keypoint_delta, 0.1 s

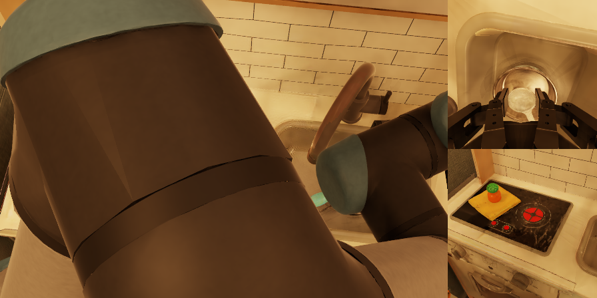R 217 856 308, -14 98 13, 5 14 -99, 35. Camera 909, 0 92 38, 100 0 0

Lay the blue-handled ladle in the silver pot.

R503520498498503472494494541
